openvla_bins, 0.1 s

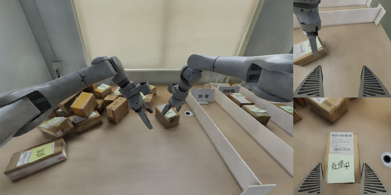R 161 107 814, -14 66 74, 91 -21 36, 119. L 23 119 651, 52 75 41, -6 51 -86, 119. Base. Camera 595, 0 -86 -51

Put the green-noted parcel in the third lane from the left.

128 129 129 128 128 128 253 128 128 128 128 128 128 252 128 128 128
